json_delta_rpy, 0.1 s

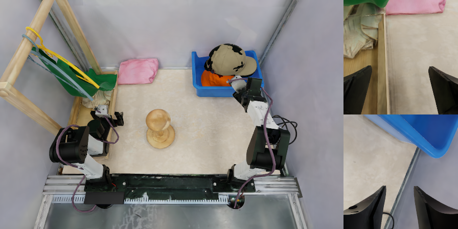R 405 -424 149, 69 -21 -70, 37 -72 58, 45. L 361 310 91, 99 -8 -13, -7 -100 3, 90. Camera -166 -38 983, 50 2 -87, 1 -100 -2

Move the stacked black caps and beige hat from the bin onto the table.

{"right": {"position": {"x": 8.3, "y": -3.2, "z": 3.4}, "rotation": {"roll": -0.4, "pitch": -0.1, "yaw": 2.0}, "grip": 0.56}}
